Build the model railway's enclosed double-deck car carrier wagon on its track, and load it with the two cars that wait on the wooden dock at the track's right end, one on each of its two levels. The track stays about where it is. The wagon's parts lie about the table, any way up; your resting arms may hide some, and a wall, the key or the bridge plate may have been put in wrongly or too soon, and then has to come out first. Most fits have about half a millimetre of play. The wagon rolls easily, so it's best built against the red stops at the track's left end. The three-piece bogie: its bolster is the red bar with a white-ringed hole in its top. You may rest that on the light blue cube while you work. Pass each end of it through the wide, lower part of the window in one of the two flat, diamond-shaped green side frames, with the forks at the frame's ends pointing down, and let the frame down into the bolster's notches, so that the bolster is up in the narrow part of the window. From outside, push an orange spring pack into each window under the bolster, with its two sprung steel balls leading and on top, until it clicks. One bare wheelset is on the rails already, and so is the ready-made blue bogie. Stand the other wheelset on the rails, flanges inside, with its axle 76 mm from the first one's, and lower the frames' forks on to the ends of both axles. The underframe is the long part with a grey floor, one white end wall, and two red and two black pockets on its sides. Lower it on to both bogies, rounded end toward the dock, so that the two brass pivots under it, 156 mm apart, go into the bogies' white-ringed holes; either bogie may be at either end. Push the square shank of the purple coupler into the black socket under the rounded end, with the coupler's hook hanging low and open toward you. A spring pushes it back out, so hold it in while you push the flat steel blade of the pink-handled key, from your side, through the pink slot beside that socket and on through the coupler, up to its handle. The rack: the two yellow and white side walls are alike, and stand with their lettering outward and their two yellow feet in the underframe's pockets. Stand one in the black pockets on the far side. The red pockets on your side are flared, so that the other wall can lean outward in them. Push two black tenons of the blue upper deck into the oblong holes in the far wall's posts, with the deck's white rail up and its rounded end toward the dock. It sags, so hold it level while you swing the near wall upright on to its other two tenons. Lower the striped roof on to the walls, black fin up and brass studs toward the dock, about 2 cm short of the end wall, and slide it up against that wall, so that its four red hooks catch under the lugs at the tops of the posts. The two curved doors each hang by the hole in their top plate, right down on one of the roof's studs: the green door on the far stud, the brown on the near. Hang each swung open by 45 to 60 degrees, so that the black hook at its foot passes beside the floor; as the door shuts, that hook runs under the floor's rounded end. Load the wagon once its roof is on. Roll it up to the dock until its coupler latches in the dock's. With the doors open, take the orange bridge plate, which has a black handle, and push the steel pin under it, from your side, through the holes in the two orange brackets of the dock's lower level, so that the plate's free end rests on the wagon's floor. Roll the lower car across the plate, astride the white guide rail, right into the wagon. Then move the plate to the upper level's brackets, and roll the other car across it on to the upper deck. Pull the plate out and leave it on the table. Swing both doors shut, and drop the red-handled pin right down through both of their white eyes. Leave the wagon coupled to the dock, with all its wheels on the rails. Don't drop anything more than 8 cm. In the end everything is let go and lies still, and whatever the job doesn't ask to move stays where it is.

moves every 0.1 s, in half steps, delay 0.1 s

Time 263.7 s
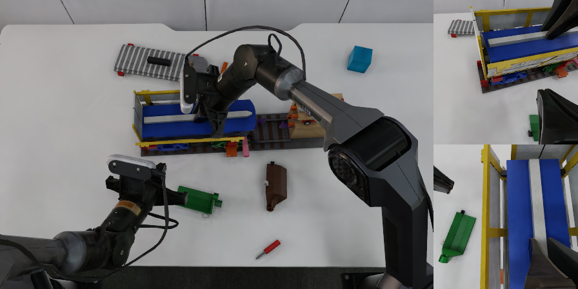C567 R489678344452587496495502600014 L473677316527553581596487476000

L571514532520486485500
L542520532509492491500
L525520531504496494500
L512516527
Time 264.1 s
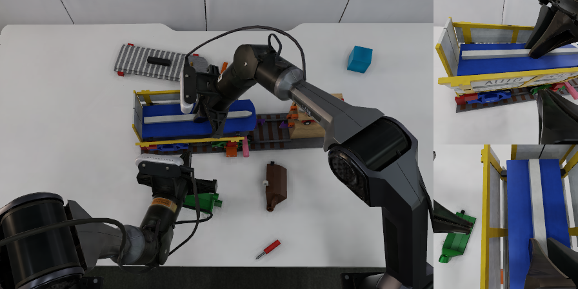C567 R489678344452587496495502600014 L484678322524540588597482482000

L509512525
L506508515
L504508505
L502508499
